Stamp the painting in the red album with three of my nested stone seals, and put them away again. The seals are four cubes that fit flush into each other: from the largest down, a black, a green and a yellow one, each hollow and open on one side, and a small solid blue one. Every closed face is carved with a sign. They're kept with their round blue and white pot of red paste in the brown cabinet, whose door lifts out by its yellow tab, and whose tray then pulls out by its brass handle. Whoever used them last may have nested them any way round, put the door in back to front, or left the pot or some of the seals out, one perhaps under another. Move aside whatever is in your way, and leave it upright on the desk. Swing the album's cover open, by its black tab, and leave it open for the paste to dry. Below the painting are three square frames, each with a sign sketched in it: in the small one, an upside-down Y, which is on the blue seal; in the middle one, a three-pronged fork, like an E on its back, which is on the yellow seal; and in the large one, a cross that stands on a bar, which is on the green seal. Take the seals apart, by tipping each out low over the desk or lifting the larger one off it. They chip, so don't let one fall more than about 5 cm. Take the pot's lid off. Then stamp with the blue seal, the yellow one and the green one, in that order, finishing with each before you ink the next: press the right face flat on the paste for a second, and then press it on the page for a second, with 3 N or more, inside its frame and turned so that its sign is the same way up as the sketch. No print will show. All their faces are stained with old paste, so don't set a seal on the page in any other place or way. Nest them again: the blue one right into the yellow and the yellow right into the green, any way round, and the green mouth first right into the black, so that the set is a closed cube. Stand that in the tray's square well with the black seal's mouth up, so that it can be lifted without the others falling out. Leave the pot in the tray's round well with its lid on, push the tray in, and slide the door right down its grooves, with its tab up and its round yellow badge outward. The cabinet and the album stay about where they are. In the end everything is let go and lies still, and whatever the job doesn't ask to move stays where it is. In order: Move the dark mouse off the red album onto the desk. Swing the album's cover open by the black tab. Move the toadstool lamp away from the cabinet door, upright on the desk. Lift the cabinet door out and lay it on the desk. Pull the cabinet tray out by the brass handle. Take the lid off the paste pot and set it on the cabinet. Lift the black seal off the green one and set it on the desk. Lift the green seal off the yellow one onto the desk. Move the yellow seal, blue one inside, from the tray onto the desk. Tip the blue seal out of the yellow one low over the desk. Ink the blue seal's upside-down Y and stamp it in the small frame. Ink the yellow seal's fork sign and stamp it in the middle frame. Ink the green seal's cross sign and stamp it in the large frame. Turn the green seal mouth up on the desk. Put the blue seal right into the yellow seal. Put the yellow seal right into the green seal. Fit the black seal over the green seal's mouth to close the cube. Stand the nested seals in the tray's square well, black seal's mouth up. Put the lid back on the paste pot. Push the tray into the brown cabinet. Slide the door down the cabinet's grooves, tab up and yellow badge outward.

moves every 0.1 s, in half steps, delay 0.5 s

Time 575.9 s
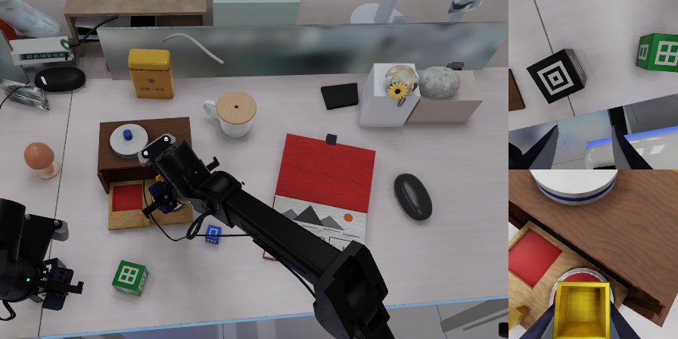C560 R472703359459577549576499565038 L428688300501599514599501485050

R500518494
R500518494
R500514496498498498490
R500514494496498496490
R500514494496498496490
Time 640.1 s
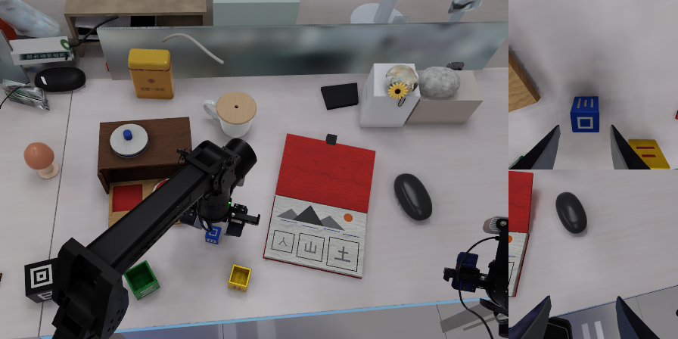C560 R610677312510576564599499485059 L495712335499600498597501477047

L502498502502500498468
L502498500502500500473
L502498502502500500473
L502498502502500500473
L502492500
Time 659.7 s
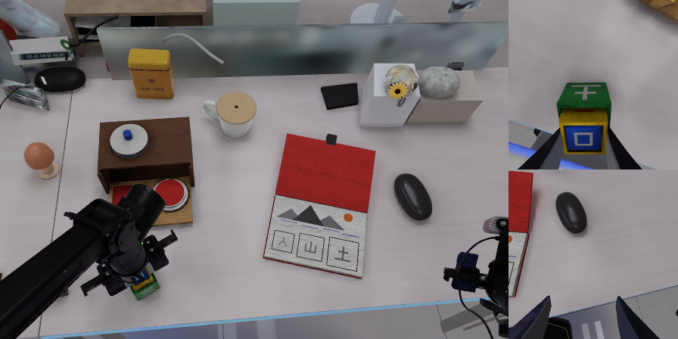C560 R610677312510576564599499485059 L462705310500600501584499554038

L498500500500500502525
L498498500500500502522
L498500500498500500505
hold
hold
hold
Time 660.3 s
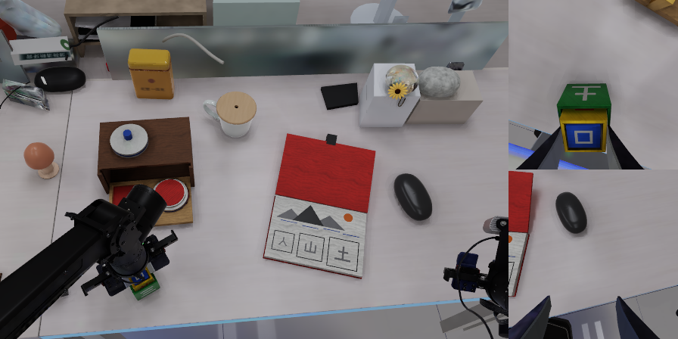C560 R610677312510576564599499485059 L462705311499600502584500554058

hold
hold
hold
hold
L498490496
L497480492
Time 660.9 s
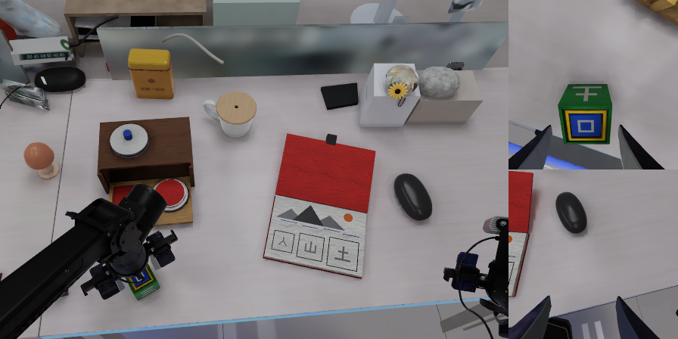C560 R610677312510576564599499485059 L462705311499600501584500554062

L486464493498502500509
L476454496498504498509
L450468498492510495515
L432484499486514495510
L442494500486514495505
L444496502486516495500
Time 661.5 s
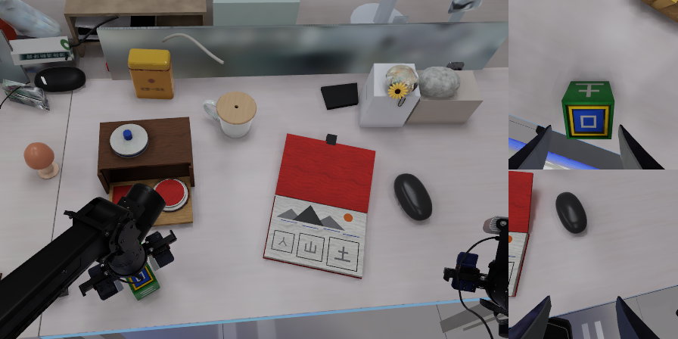C560 R610677312510576564599499485059 L461703310499600500584501554066

L438498502484518493500
L432500501484516493500
L432500501484518493500
L432500503485518491500
L434500503484516493500
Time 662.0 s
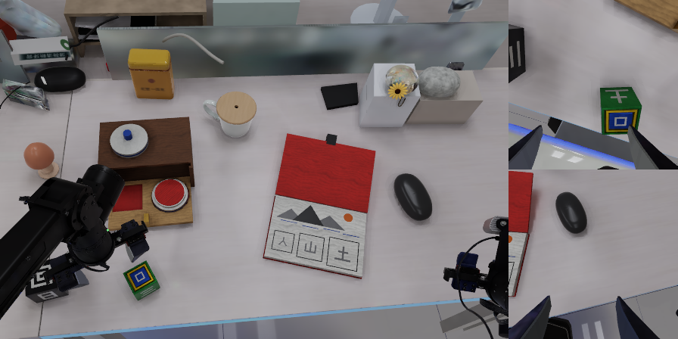C560 R610677312510576564599499485059 L449698311503600492588501548080

L442500502484516493500
L452500503486516495500
L460500501490512495500
L466498500492510497500
L472498500492508497500
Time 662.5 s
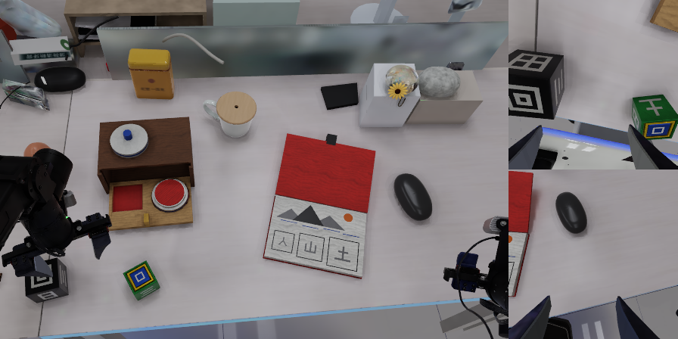C560 R610677312510576564599499485059 L433698313507598481591501540080

L480500499494506500500
L484500497494506500500
L486500497494504500500
L484500499494504498500
L484500499494504498500
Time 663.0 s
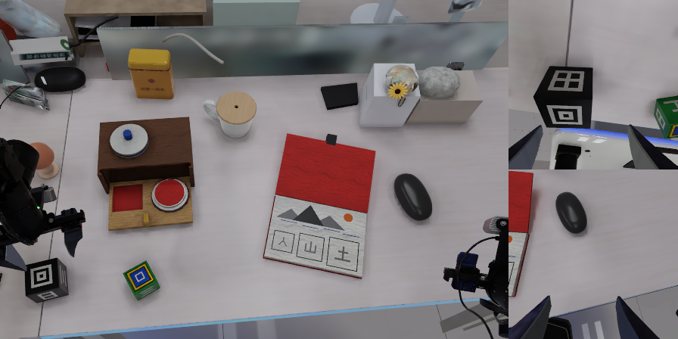C560 R610677312510576564599499485059 L422698315509596472595500532080

L484500499496504500500
L490500497
L494498498
L498498496
L498500496
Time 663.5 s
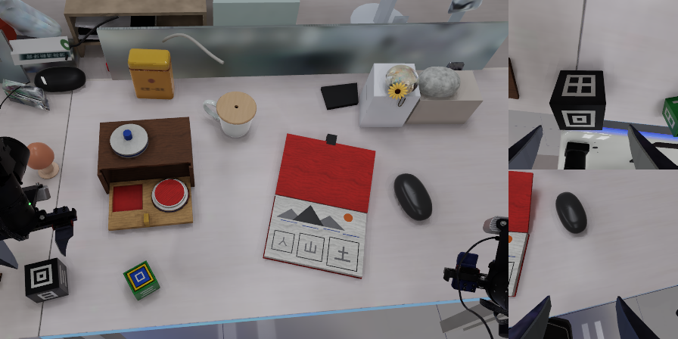C560 R610677312510576564599499485059 L418698315510594469595500530080

L498500496
L498500496
hold
hold
L500514498
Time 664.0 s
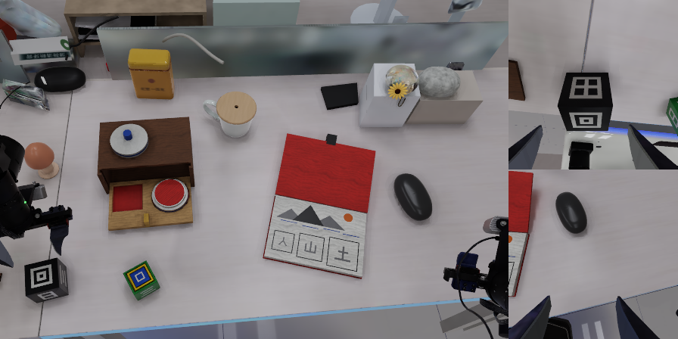C560 R610677312510576564599499485059 L417698315509594468596500528080

L500528500
L502548496500502500500
L505560490
L504542494
L504532496
L505530490
L505522490
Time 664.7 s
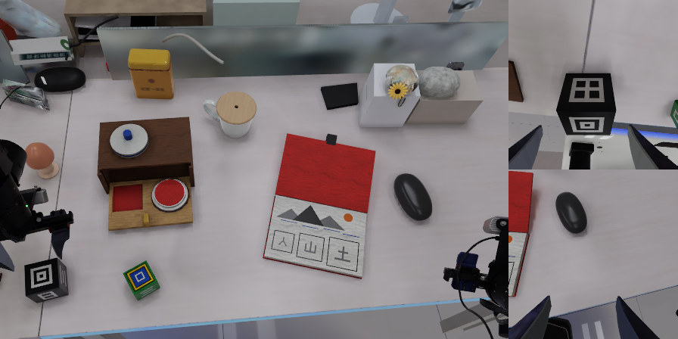C560 R610677312510576564599499485059 L417703314509594466596501528080

L502508498
L502502500
L502500500504500500460
L502500502502500500460
L502498504502500500460
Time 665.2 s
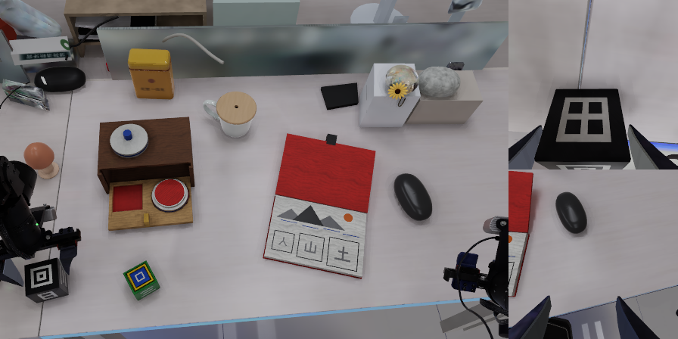C560 R610677312510576564599499485059 L418712310509593465596501528080

L502498504502500500460
L500498504502500500460
L500498504502500500460
L500492502
L500486500
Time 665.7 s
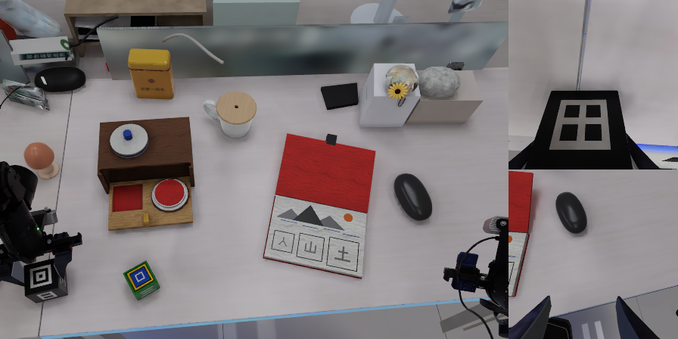C560 R610677312510576564599499485059 L418713309509594466596500528058

L502474498
L502462498
L500464498
L500470496
L500482494
L500488496
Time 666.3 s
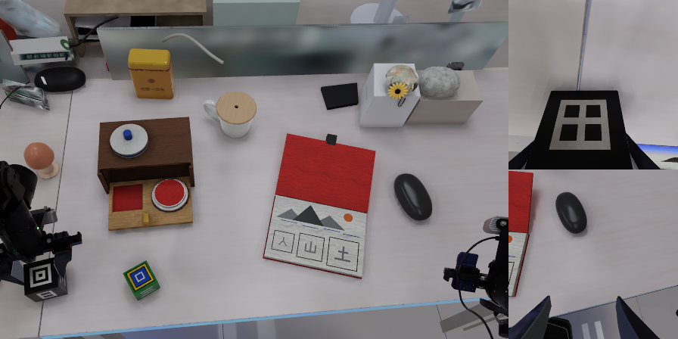C560 R610677312510576564599499485059 L418711310509594467596500528058

L500492496
L500494496
L500494496
L500494496
L502496498
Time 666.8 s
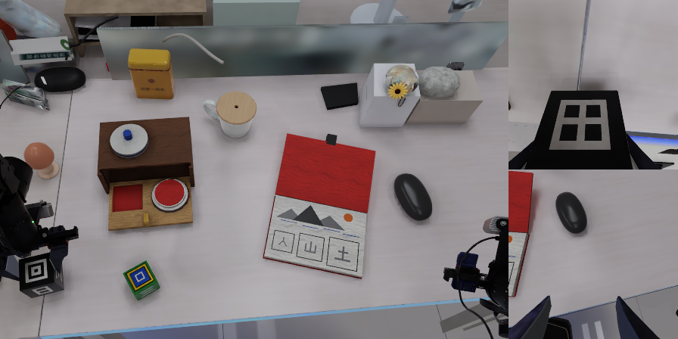C560 R610677312510576564599499485059 L418706310509594467596500528058

hold
hold
hold
L516488497502498498490
L530478496506496498490
L561460494508490495490
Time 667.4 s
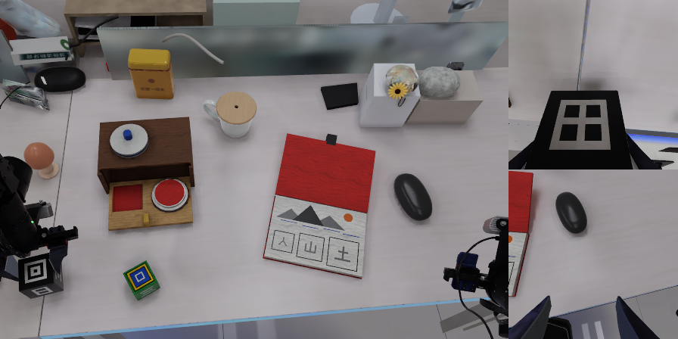C560 R610677312510576564599499485059 L418706310509594467596500528058

L579450494511484493490
L587460494513482491490
L584476496513480493490
L568490501510482495490
L570498503511482493490
L574502501513482493490
L574502499513482491490
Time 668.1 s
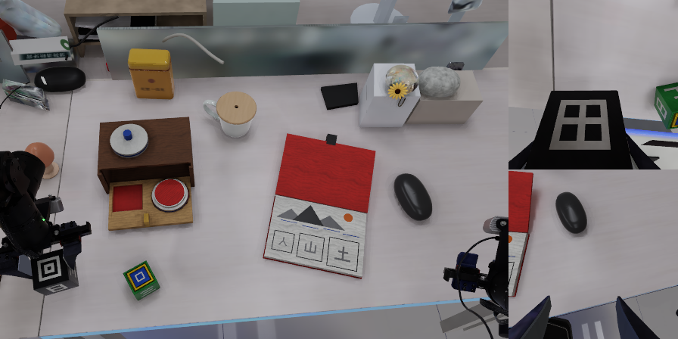C560 R610677312510576564599499485059 L431696309513596476594495532058

L566502501513484491490
L556502500511484493490
L550502502510486495490
L544502501508488495490
L536502503506490494490
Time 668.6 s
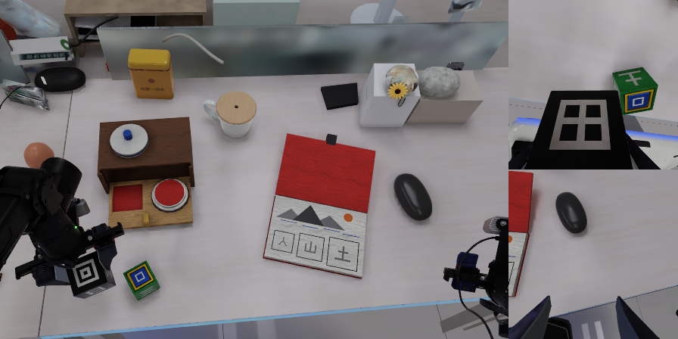C560 R610677312510576564599499485059 L446695307518597484591490541058

L526502504504494494490
L522502506504494494490
L522502504506494494490
L524502504506496494490
L524502504504496494490
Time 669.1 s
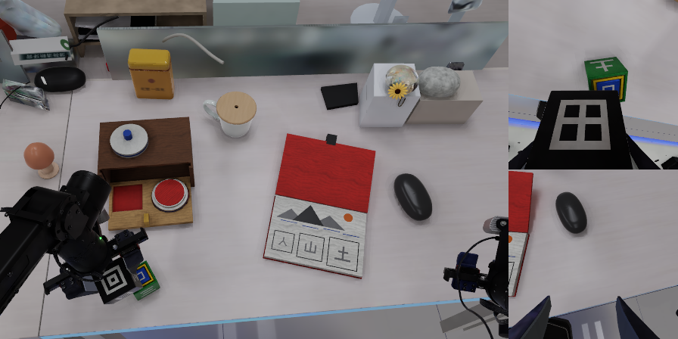C560 R610677312510576564599499485059 L456695305521598492587486548058

L524502506504496496490
L520502505504496496490
L514502507504496496490
L507502509
L506502506
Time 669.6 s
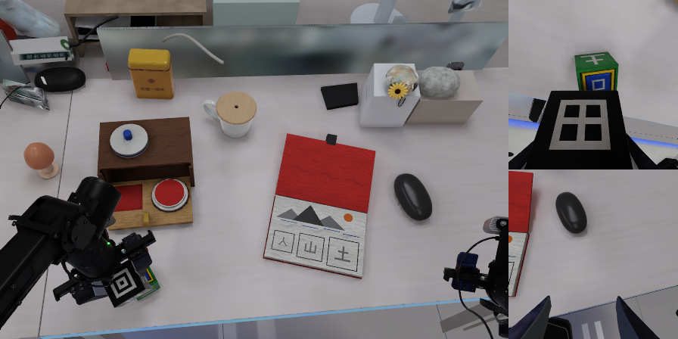C560 R610677312510576564599499485059 L460695305522597496585483550058

L506502506
L505502508
L506502506
L504500502
hold
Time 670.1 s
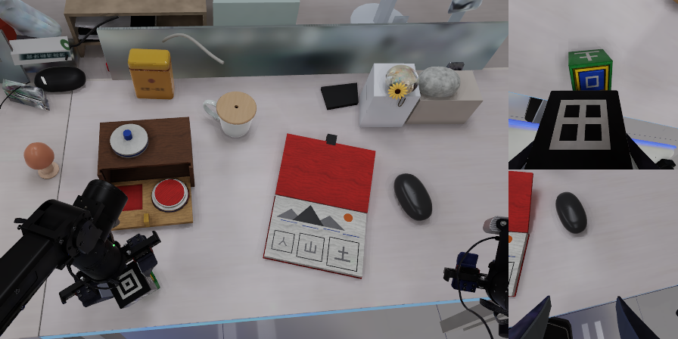C560 R610677312510576564599499485059 L462695304522597497584482551058

hold
hold
L500504506
L499506512
L497506512
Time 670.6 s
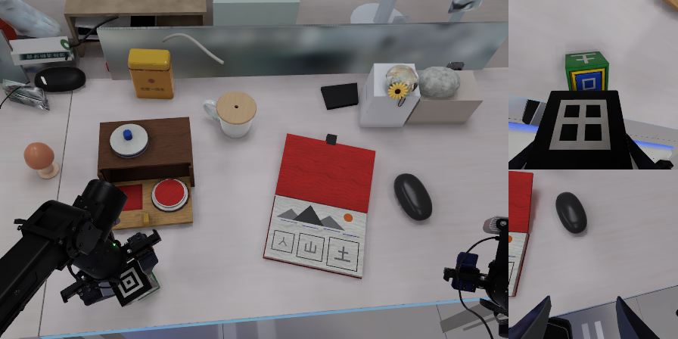C560 R610677312510576564599499485059 L462695305523597499584481551058

L497506512
L497508512
L499510512
L497508508
L498510504
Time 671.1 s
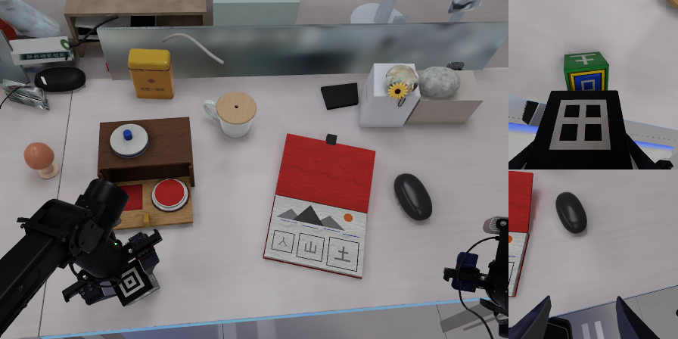C560 R610677312510576564599499485059 L463696306523597497583481552058

L498514502
L500512506
L501508510
L499504508
L499500508
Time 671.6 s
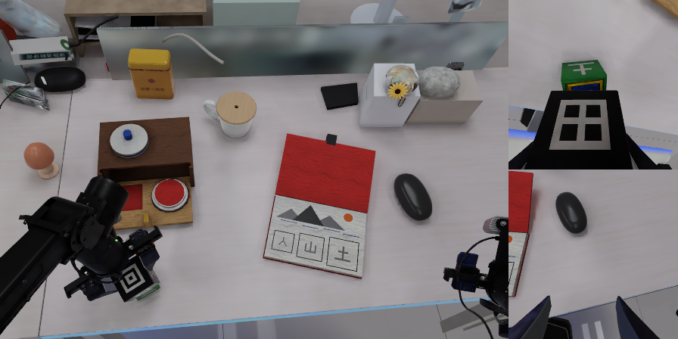C560 R610677312510576564599499485059 L462698308524597498583481552058

L500500504498502500490
L500500502494502502490
L498502500486502503490
L498502500480502503490
L500504502478502504490
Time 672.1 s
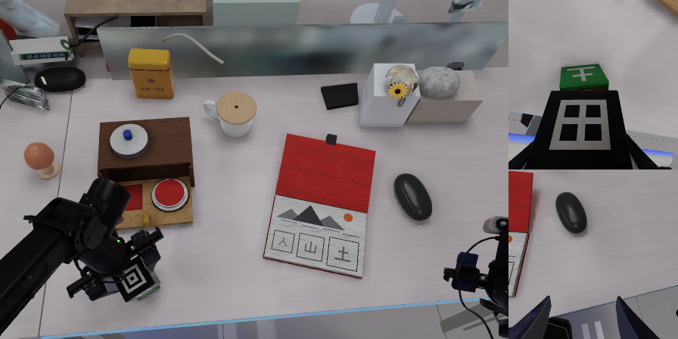C560 R610677312510576564599499485059 L462700308523597498583481552058

L500504502476502504490
L500506504478502504490
L500506506480502505490
L502504504484500503490
L500506504490500501490
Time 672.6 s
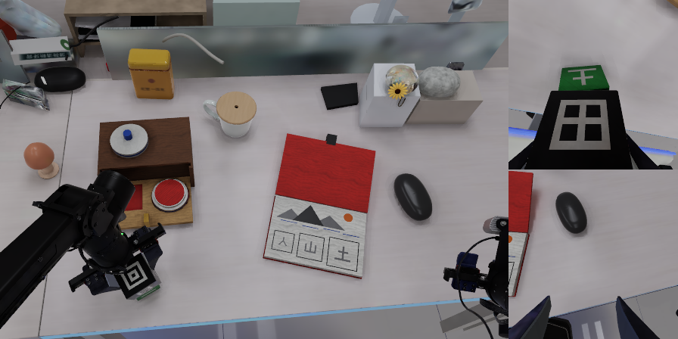C560 R610677312510576564599499485059 L462701309521597487584489554058

L500508504
L500510504
L502510506496502500490
L502512504
L500514502
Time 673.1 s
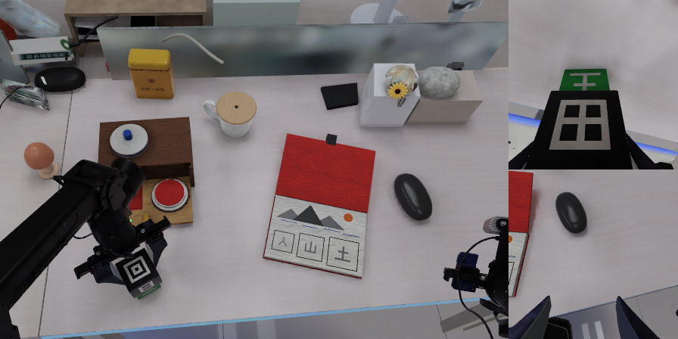C560 R610677312510576564599499485059 L463703311518595474584499554058

L498514502
L498516500
L498510500
L498510498
L496514498
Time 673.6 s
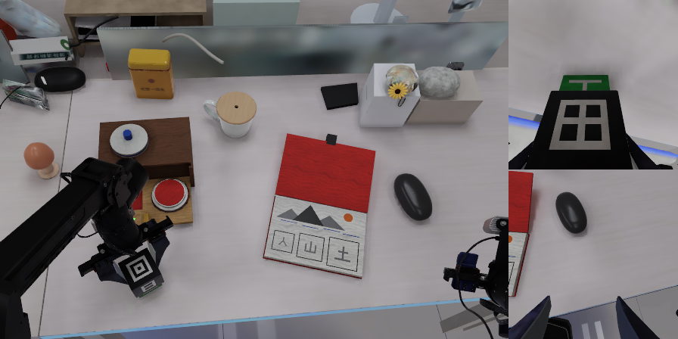C560 R610677312510576564599499485059 L463706312518594471584501554058

L496516496
L496516496
L496514494
L496512494
L496506494
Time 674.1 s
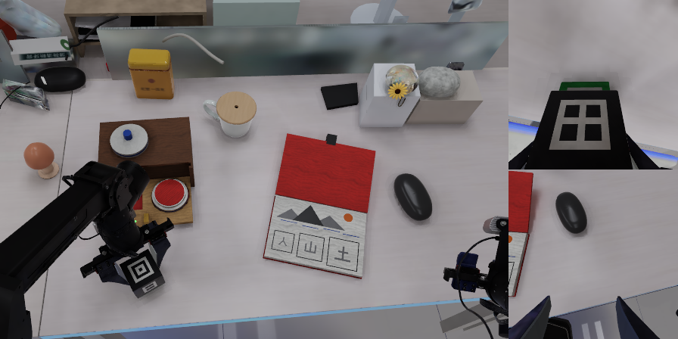C560 R610677312510576564599499485059 L463709312518594472584500554058

L496502494
L496500494
L496500494
L496500494
L496500494
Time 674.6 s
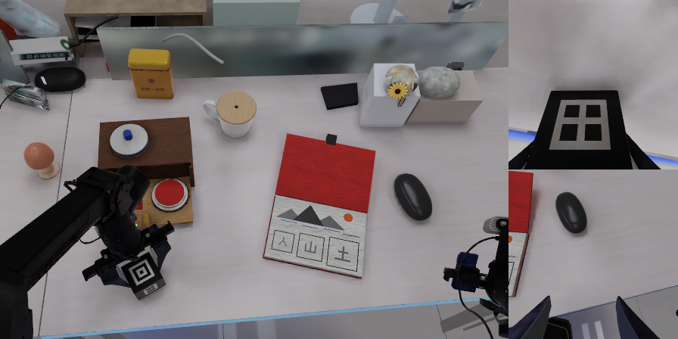C560 R610677312510576564599499485059 L463712312518594473584499554058

L496500496
L498500496
hold
hold
hold
hold
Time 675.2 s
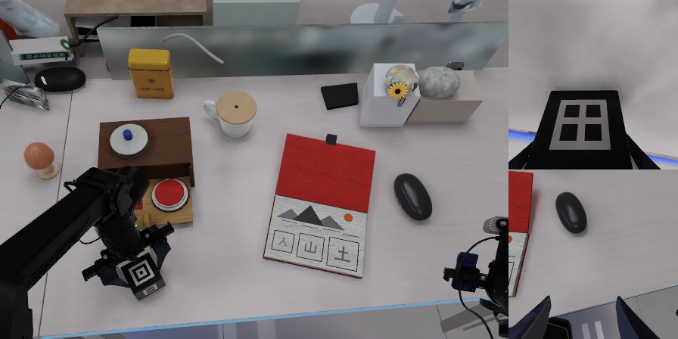C560 R610677312510576564599499485059 L463712312518594472584500554058

L498502504506500504490
L495502510512500507490
L495498514523500514490
L495496516533500520490
L493494518540498525490
L491492519542498527490
L488492521544496529490
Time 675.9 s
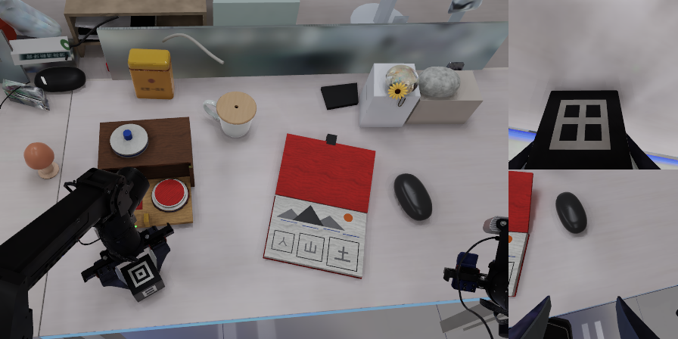C560 R610677312510576564599499485059 L463712311517595472584500554058

L488490525544496529490
L486490527546496529490
L486490529548496529490
L484488531550494530490
L484488533550492530490
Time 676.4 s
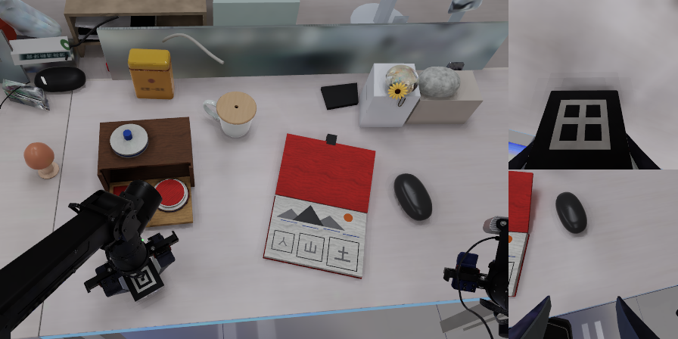C560 R610677312510576564599499485059 L464711310503600494585500552058

L484488533550492530490
L486488529550494530490
L488490527548494528490
L488490523548494526490
L490490521548492526490
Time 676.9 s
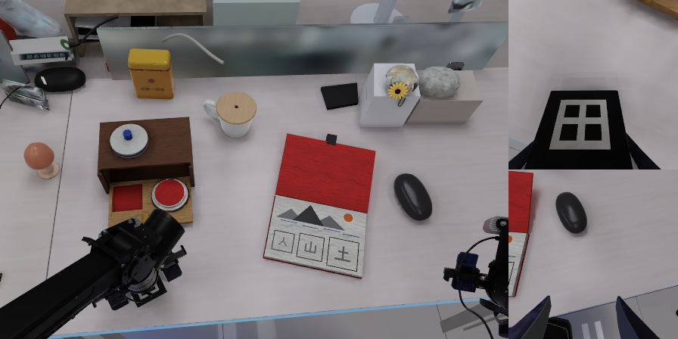C560 R610677312510576564599499485059 L464710310487597521586501551058

L493490518546494523490
L493492516544494523490
L495492516544494523490
L495492514546494523490
L497494510544496523490
